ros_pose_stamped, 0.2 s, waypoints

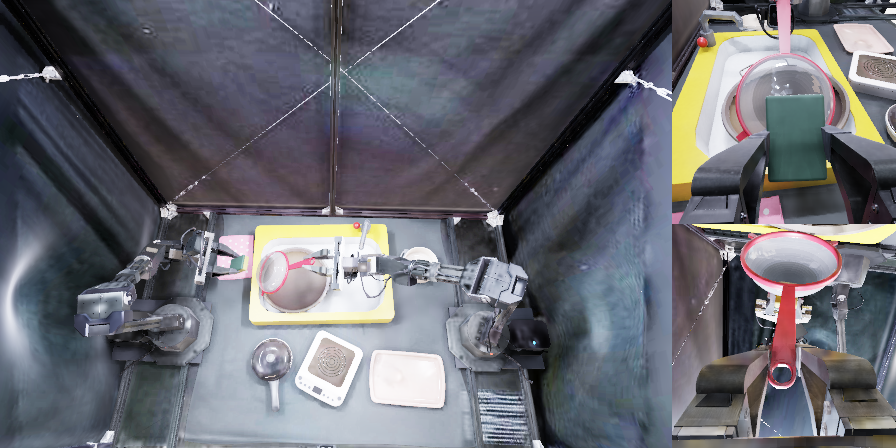R 163 72 209, 5 98 -18, -99 3 -11, 16. L 169 279 164, -3 -96 -28, -100 3 2, 34. Camera -226 2 1241, 45 -1 -90, 2 -100 2
right_pose: {position: {x: 0.1627, y: 0.0724, z: 0.2090}, orientation: {x: -0.559, y: 0.524, z: 0.416, w: 0.489}}
right_gripper: {position: 0.0157}
left_pose: {position: {x: 0.1688, y: 0.2792, z: 0.1640}, orientation: {x: 0.561, y: -0.571, z: 0.412, w: 0.434}}
left_gripper: {position: 0.0342}

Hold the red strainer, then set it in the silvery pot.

right_pose: {position: {x: 0.1586, y: 0.0760, z: 0.2383}, orientation: {x: -0.555, y: 0.513, z: 0.421, w: 0.502}}
right_gripper: {position: 0.0000}
left_pose: {position: {x: 0.1656, y: 0.2853, z: 0.1636}, orientation: {x: 0.560, y: -0.569, z: 0.414, w: 0.438}}
left_gripper: {position: 0.0008}
